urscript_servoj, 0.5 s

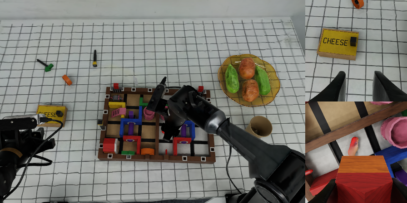R joints 41 94 -72 -2 65 -23, 254 -87 138, 10 3 -99, 90 -43 8, 45. L joints 4 40 -42 -3 53 2, 206 300 234, 68 2 -74, 4 -100 0, 24. Camera 0 -2 866, 42 -3 -91, -4 -100 2
servoj([0.7241, 1.6434, -1.2540, -0.0381, 1.1351, -0.3968]) # right
rq_move(143) # right
servoj([0.0692, 0.6916, -0.7304, -0.0503, 0.9263, 0.0269]) # left
rq_move(195) # left

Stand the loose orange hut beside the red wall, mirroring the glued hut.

servoj([0.6354, 1.5406, -1.1524, 0.0030, 1.1588, 0.1921]) # right
rq_move(255) # right
rq_move(196) # left
